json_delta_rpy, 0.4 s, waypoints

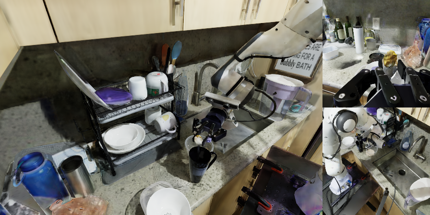R 401 183 399, -4 99 -16, 100 4 -1, 35. Camera 214 589 803, 58 -63 -52, -75 -67 -2

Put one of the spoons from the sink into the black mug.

{"arm": {"position": {"x": -1.6, "y": -0.4, "z": -51.5}, "rotation": {"roll": 0.1, "pitch": -0.3, "yaw": 1.4}, "grip": 0.00}}
